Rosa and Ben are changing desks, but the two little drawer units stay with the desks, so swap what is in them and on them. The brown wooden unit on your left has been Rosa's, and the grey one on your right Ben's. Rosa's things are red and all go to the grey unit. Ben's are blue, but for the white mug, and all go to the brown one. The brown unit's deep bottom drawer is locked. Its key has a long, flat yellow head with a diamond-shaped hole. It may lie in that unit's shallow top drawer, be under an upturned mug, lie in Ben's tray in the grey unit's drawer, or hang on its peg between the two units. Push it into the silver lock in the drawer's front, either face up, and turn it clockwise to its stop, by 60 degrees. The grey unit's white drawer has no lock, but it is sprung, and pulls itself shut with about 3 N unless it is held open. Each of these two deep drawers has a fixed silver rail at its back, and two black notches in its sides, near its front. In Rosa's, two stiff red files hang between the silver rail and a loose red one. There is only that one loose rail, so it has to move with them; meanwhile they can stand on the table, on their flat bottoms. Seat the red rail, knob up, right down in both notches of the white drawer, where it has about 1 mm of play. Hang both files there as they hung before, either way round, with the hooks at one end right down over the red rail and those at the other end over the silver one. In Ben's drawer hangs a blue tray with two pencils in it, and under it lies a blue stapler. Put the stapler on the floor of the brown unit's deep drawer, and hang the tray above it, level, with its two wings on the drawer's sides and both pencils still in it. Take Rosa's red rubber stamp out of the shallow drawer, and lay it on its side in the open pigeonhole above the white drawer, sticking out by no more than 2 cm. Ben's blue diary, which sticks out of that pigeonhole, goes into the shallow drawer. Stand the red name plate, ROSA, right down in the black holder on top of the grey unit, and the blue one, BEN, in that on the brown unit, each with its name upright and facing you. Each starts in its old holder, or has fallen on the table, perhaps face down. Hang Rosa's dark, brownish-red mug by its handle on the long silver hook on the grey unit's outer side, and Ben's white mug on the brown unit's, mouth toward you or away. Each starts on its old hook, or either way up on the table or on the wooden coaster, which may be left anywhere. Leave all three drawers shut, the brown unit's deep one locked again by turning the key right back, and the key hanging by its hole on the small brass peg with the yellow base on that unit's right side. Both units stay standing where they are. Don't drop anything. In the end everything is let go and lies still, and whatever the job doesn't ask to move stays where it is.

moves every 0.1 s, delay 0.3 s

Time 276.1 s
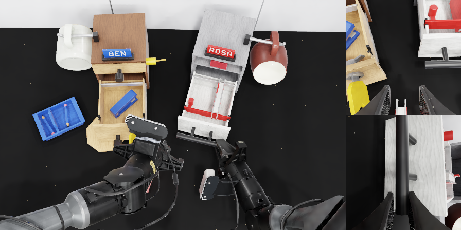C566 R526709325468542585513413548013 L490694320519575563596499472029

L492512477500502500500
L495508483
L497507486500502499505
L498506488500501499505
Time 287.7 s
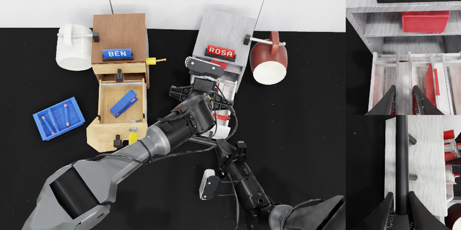C566 R526709325468542585513413548013 L519701358517576563596501473016

L500509500
L500508500
L500506500
L499505499
L499504499
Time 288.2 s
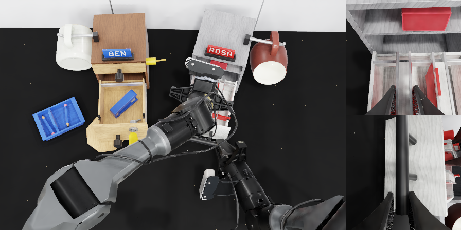C566 R526709325468542585513413548013 L519702358517576563596501472016

L499503499
L499503499
L498503499
L499503499
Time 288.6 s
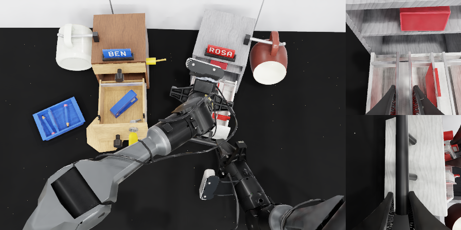C566 R526709325468542585513413548013 L520702358517575564596502472016

L499503499
L499502499
L499502499
L499502499
L499502499
hold
hold
L500501500499499500514
L500501499499499500508
L500501500499500500506
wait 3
L499488493
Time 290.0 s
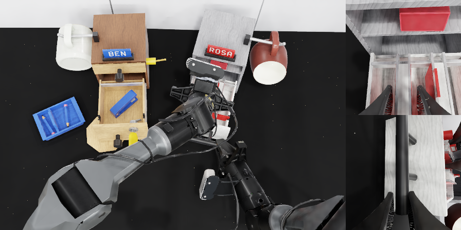C566 R526709325468542585513413548013 L520702358517575564596502472024

L498475487
L490466482499501502500
L484460479498503502500
L488466486500504501500
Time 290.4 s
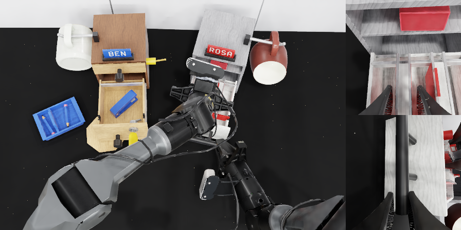C566 R526709325468542585513413548013 L519702358517576563596502472024

R502500506499500501490 L481472488499506500500
R504500511 L473479488498507501500
R505500516 L466481486497508502500
R504500513 L475480493499507500500
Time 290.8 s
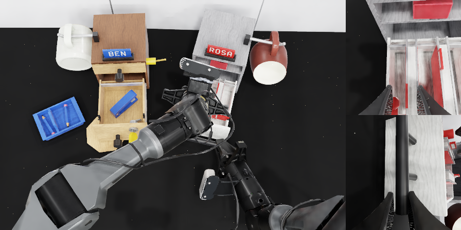C566 R526709325468542585513413548013 L514695351513580558596505472024

R504500517500501501490 L476479492500507499500
R506500521 L472480491500507499500
R507500526 L467480487499508499500
R506500521 L477480492500507498500
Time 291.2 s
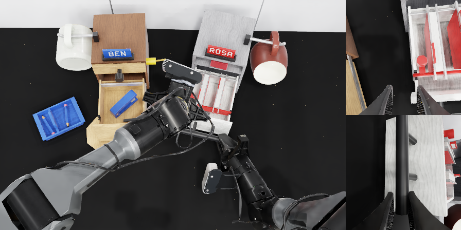C566 R528709329468542585513413548013 L503693345512585551594507467024

R506501522 L476480493501506497500
R507501524 L472481491501506497500
R508500528 L467481488501506497500
R507501522 L477482493502505496500
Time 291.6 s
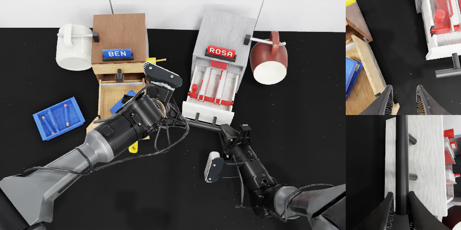C566 R529709336468542585513413548013 L492691340513589545592507461024

R507501521 L476482494503504495500
R507501522500502501490 L472482492503504495500
R508501524 L467481489503505495500
R507501519 L476482494504504495500
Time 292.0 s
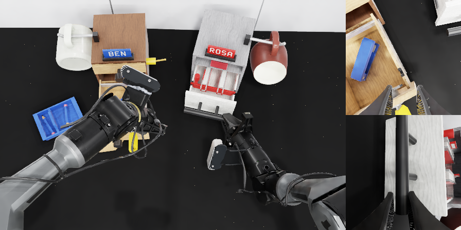C566 R531709343468542585513413548013 L481689335514591540590505458024

R506501517 L475483494506503495500
R506502517 L471483493506502495500
R507502520 L466482490506501495500
R506502516 L475483495507501495500
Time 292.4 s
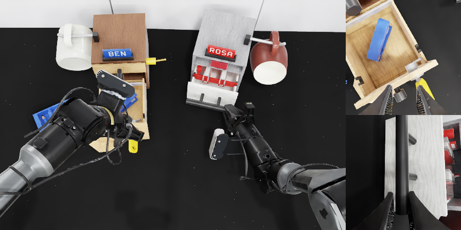C566 R533709349468542585513413548013 L471687329517591537589501455024

R505502513 L475484495508500495500
R505502512 L471484494509498495500
R506502513 L465483491510497495500
R505502511 L473484495510498496500
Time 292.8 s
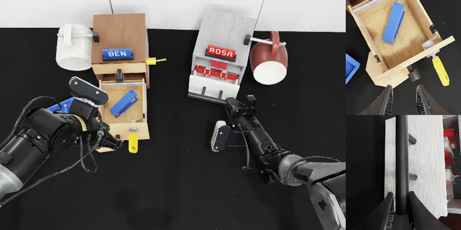C566 R534709354468542585513413547013 L461685325520591537590498456024

R505502509 L473484495511497497500
R504502507 L469484494512496497500
R504502507 L463484492512494496500
R504502506 L472485496511496497500
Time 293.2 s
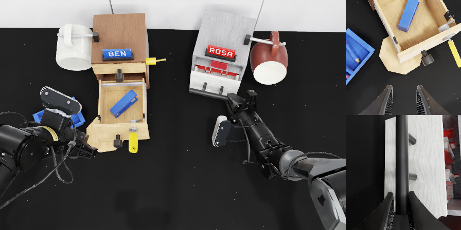C566 R535709357468542585513413547013 L450683320522589540591496459024

R504502505 L473486495512495498500
R503502504 L472486495512494499500
R503502503 L470486495512494499500
R503502503 L474487497512494500500
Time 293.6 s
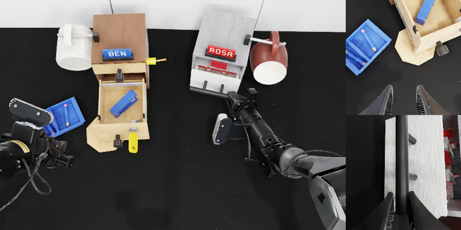C566 R535709358468542585513413547013 L440681315522586547593496464024

R503502503 L480488499511496500500
R503502502 L483489500510496501500
R502502501 L485489501509496501500
R502502501 L486489502508496502500
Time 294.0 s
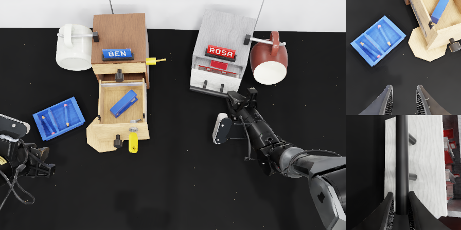C566 R535709358468542585513413547013 L431680311520582553595496471024

R502502500 L487490502508497502500
R502502500 L488491502508497502500
R501502500 L489491501508497502500
R501502500 L489491502508497502500
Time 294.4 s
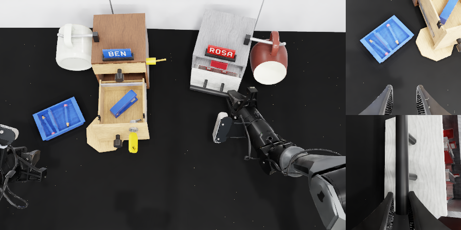C566 R535709359468541585513413547013 L427679310518581556597497475024

R501502500 L491490503507497502500
R501502500500501501522 L493490504507498502500
R501501500500501500522 L495490505506499502500
R501501500500500499517 L496491505506499502500
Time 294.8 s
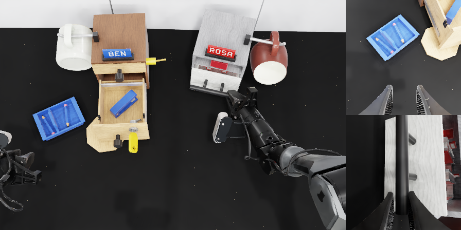C566 R535709359468541585513413547013 L425680309516579559597497477024

R498493500503497496500 L497491505506499502500
R496492500504497496500 L497491505506499502500
R497493500503497496500 L497493504505500502500
R497493500503497497500 L497496503503500501500
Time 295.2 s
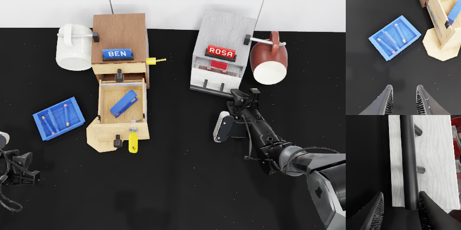C566 R537711359470544585519415550034 L424679309516579559597497478024

R497493500502498499500 L498498502
R497495500
R498498499
R498499499
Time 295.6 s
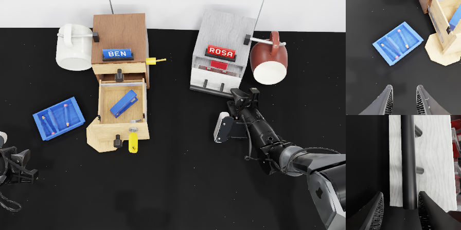C566 R537711359470543585516414549034 L423677310514577563598500478024

hold
hold
hold
hold
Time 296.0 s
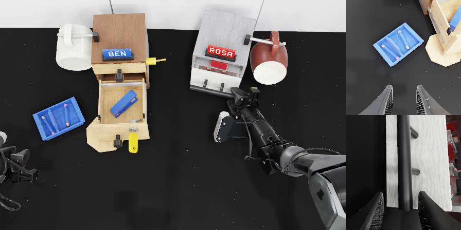C566 R537710359470542585515414548034 L423677310514576563598500478024

R503496490 L501509508498494500500
R507492481 L502517515495489499500
R509490476 L501525524493483499500
R508489477 L499532529492479499500
R505493485 L498523522494484500500
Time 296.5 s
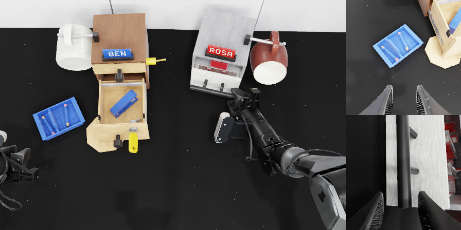C566 R537709357470542585515414548034 L424677311514576564598499481024

R504496493 L499522523495484500500
R502499498 L500523526494483500500
L500517523496486500500
R502500501 L500518525496485501500
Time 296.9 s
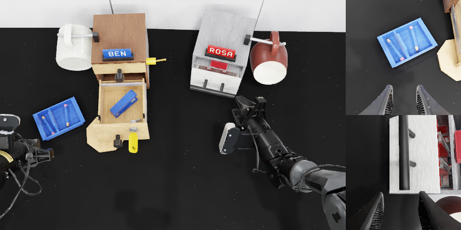C566 R539706350469542585514414548034 L424688318503582557600496501024

R502501500 L501520526496484501500
R502501500 L501517523497486501500
L500515521497487501500
L500513519497489501500
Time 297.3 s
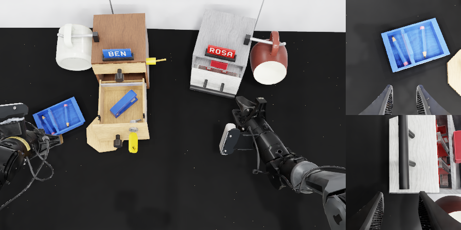C566 R539705350469542585514413548034 L424695325494586551598496518024

L500513518496490501500
L499512514496491501500
L499508510497494501500
L499506508498495502500
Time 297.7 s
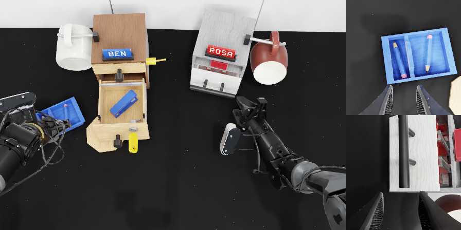C566 R539705350469542585515414548034 L424701332488588546594496533024

L499505507498496502500
L499505507498495502500
L499505506498496502500
L499505506498496502500
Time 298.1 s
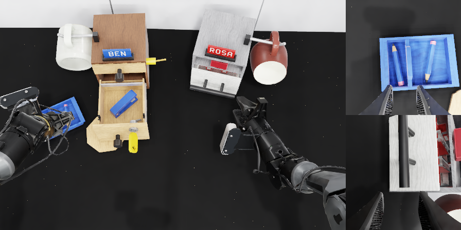C566 R539705350469542585515414548034 L424705335485590542591496540024

L499504506498497502500
L498502504498498502500
L498500502
hold
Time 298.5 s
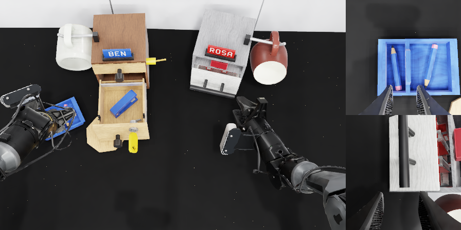C566 R539705350469542585515414548034 L424707337483590539589497545024

hold
hold
hold
hold
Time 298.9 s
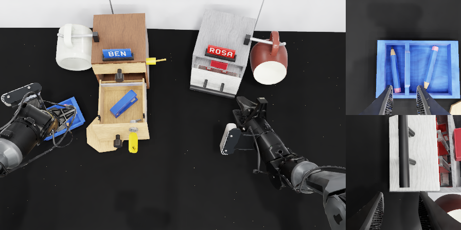C566 R539705350469542585515414548034 L424707338483591539589497546024

hold
hold
hold
L500507505
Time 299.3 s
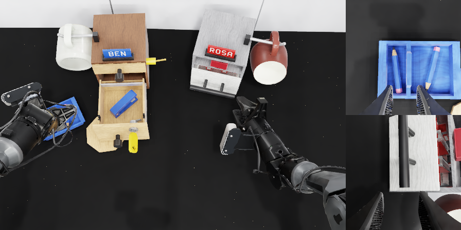C566 R539705350469542585515414548034 L424707338481591538589499546024

L500513510501501500500
L500512510
L499512510
L498511509
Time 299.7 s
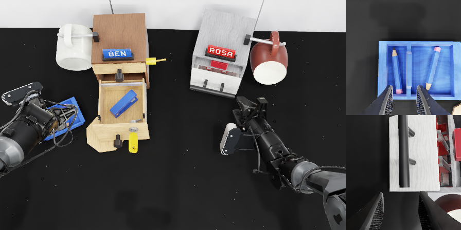C566 R539705350469542585515414548034 L424708338481591537589500546024

L498511508
L498508505
L498507504
L497507504
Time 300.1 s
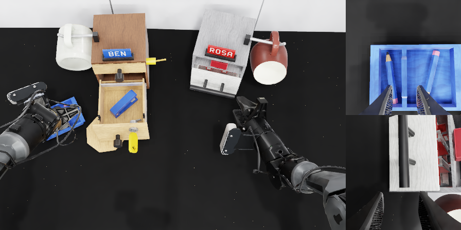C566 R539705350469542585515414548034 L424712341481591538589500545024

L497508504
L497508503
L498507503
L498507503
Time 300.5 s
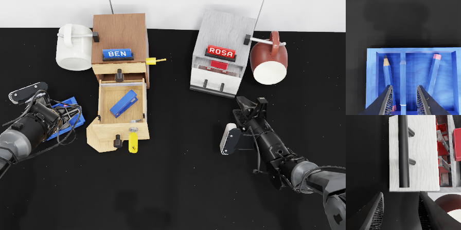C566 R539705350469542585515414548034 L424715342481590538589500545024

L498506502
L498504501
L499502500
hold
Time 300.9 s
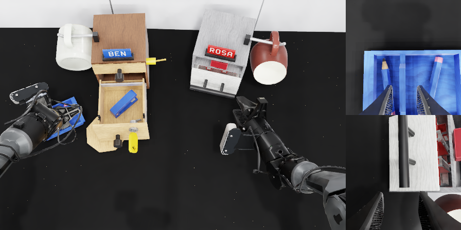C566 R539705350469542585515414548034 L423717343481590538589500545024

hold
hold
L499501499500500499477
L499501499500500500477
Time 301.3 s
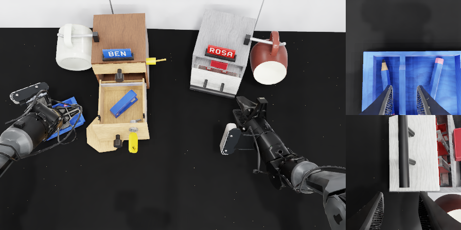C566 R539705350469542585515414548034 L423717343481590539589499545024

L499500500500500500490
L500500500500500500495
L500500500500501500495
L500500500500501500495
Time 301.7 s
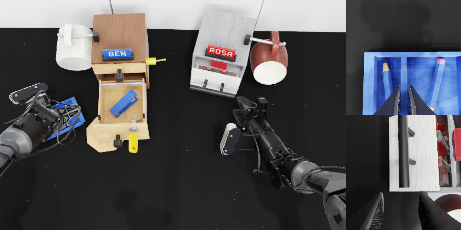C566 R539705350469542585515414548034 L423717343482590539589499545006

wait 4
L503485499
L505469498500502500495
L516451493500505500495
L526439490500508500495
L535435487500511499495
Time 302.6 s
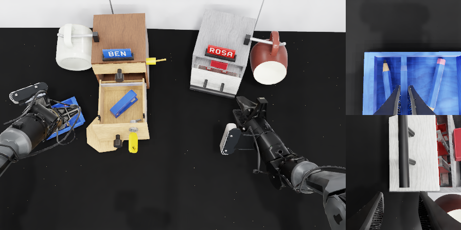C566 R539705350469542585515414548034 L423716343482590539590499544006

L537434485499513499495
L543439487499514499495
L548443489499515500495
L549464497500514500495
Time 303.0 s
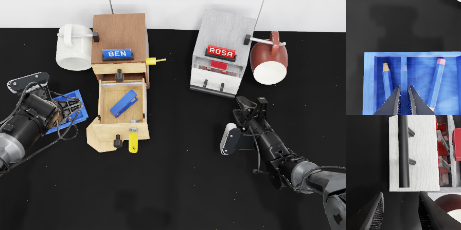C566 R539705350469542585515414548034 L430698340485590541593499536006

L547483504500513500495
L545498510499512500495
L531502508498508500495
L528508509499506500495
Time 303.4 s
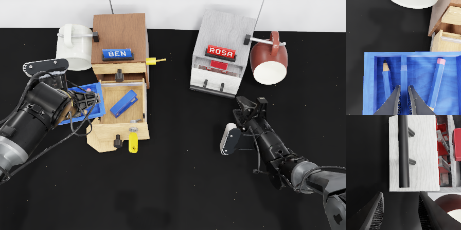C566 R539705350469542585515414548034 L445683339492590543598499520006

L526511510500505500495
L528513512500506499495
L526511513501506499495
L521506512502504499495
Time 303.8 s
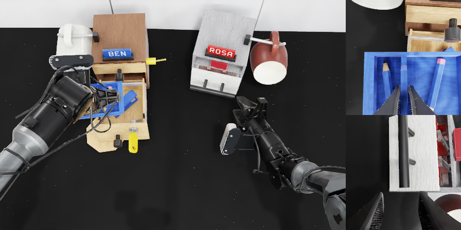C566 R539705350469542585515414548034 L455685342496591542599500510006

L516506508502503499495
L512506506
L509506504
L507507503
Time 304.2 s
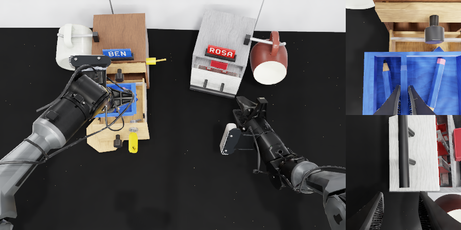C566 R539705350469542585515414548034 L461691345498591541600500505006

L506507502
L505507502
L505507502
L504506502
